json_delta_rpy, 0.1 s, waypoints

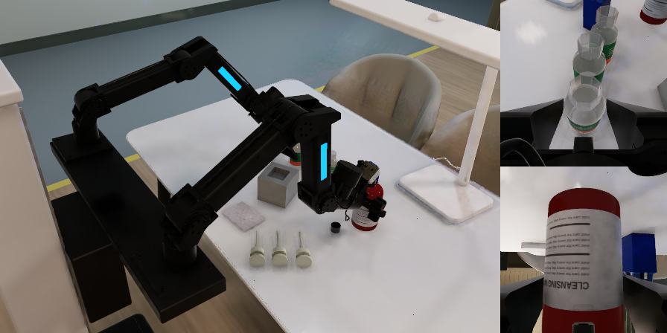R 563 -238 76, 89 4 -46, -5 100 -1, 67. L 581 82 48, 37 -68 -63, -88 -48 0, 50. Camera -269 -857 871, 47 67 -57, 82 -58 0

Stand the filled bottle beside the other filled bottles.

{"right": {"position": {"x": -2.4, "y": 4.1, "z": -2.0}, "rotation": {"roll": 0.9, "pitch": -0.7, "yaw": 1.7}, "grip": 0.99}, "left": {"position": {"x": 2.0, "y": 0.9, "z": -1.1}, "rotation": {"roll": 0.1, "pitch": 0.0, "yaw": 0.4}, "grip": 0.79}}
